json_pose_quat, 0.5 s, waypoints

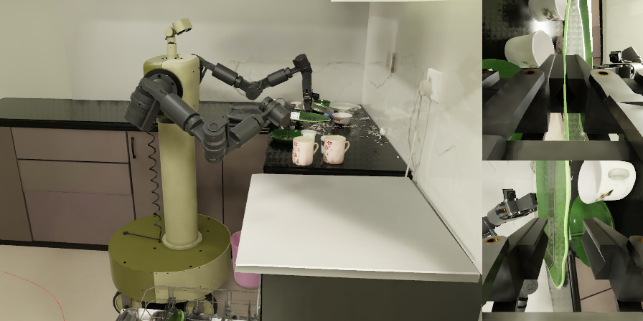R 512 -29 986, 30 88 -37, -12 -35 -93, 32. L 579 127 985, 0 -92 -38, -16 -38 91, 2. Camera 480 -1775 1431, -10 93 -34, 99 11 0
{"right": {"position": [0.512, -0.029, 0.986], "rotation": [0.555, -0.816, 0.135, -0.090], "gripper": 0.032}, "left": {"position": [0.579, 0.127, 0.985], "rotation": [0.555, 0.828, -0.065, 0.044], "gripper": 0.002}}

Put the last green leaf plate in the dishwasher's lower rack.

{"right": {"position": [0.519, -0.012, 0.979], "gripper": 0.000}, "left": {"position": [0.580, 0.127, 0.986], "gripper": 0.000}}
